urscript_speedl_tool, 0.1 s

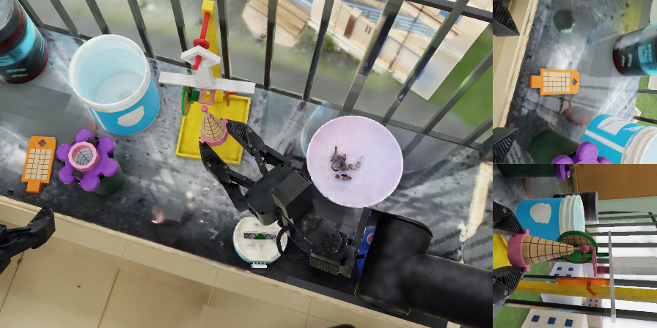R -48 807 289, -65 16 74, 75 -2 66, 39. L -354 831 184, 3 79 61, 100 0 -5, 103. Camera 891, 0 96 29, 100 0 0

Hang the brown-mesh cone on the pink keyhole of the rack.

speedl(in_tool([-0.002, 0.013, 0.013, 0.00, 0.00, 0.00]), a=5) # right
rq_move(255) # right
speedl(in_tool([0.000, 0.000, 0.000, 0.00, 0.00, 0.00]), a=5) # left
rq_move(1) # left
